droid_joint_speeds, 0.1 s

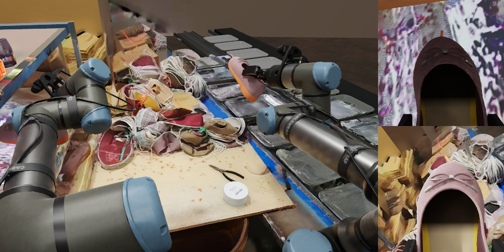R joints -78 -67 -122 -11 101 26, 507 -282 507, 88 36 -33, 18 -86 -47, 69. L joints -77 -67 -115 -58 131 -49, 396 438 426, 24 74 -63, 95 -31 0, 69. Camera -417 72 910, 83 -11 -54, -14 -99 0

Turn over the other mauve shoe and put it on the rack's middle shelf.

[0.00, 0.00, 0.00, 0.00, 0.00, 0.00, 0.66, 0.00, -0.01, -0.06, 0.07, 0.00, 0.00, 0.60]
